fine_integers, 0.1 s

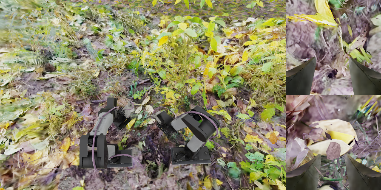R 186 -120 297, 36 11 -93, 65 -74 17, 39. L 203 185 404, 23 -38 -90, -84 -55 2, 53. Camera -177 37 1361, 53 0 -85, -4 -100 -3
18596,-11960,29739,28353,11256,5894,3909,20340,18529,40449,25150,-13547,5673,5338

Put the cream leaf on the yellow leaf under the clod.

18498,-11851,31609,28353,11257,5886,4024,20340,18527,40448,25149,-13546,5675,5350
